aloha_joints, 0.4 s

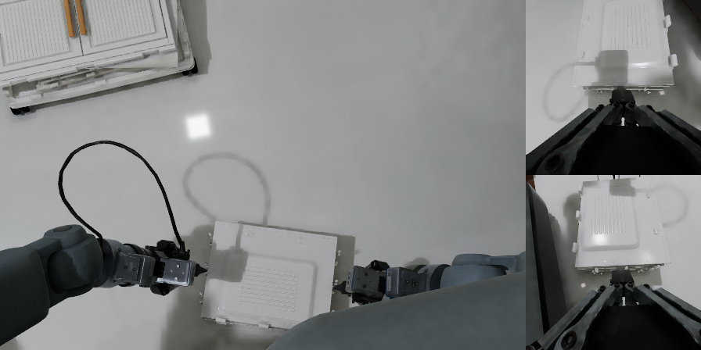R joints -47 29 -59 108 25 -14 3, 164 -92 79, 18 53 -83, 94 -33 0, 0. L joints 16 -32 76 -91 -7 -9 25, 246 143 76, -7 -58 -81, -94 32 -14, 0. Camera 107 59 1182, 26 -5 -96, -20 -98 0
[0.285, -0.559, 1.334, -1.584, -0.119, -0.164, 0.432, 0.00, -0.814, 0.513, -1.033, 1.879, 0.430, -0.252, 0.058, 0.00]

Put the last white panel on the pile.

[0.151, -0.445, 1.302, -1.661, -0.221, -0.152, 0.674, 0.00, -0.802, 0.300, -1.025, 2.066, 0.439, -0.254, 0.033, 0.00]
